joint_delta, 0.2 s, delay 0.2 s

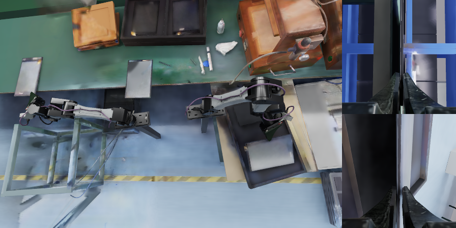R joints -98 133 40 45 45 -42, -182 -536 108, -76 -38 -53, -54 -7 84, 6. L joints 77 168 116 52 29 -88, 257 850 200, 66 75 -2, 3 0 100, 3. Camera -266 -146 1281, 24 11 -96, -10 -98 -14

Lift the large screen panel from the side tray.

R476387482404463474494 L500500500500500500497
